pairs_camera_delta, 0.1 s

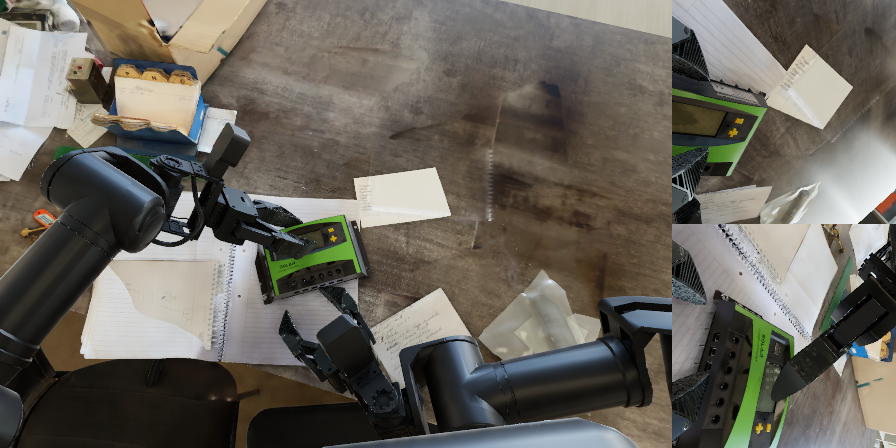R -52 126 769, -49 -45 75, 82 -54 20, 62. L -47 21 793, 79 25 56, 39 51 -77, 62. Camera 800, 0 -35 -94

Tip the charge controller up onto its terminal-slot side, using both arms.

R: position x=-1 y=-7 z=-1 rotation rx=+0.5 ry=-0.3 rz=+0.3 | L: position x=+1 y=+3 z=-1 rotation rx=-0.4 ry=+0.3 rz=+0.0 grip=-1
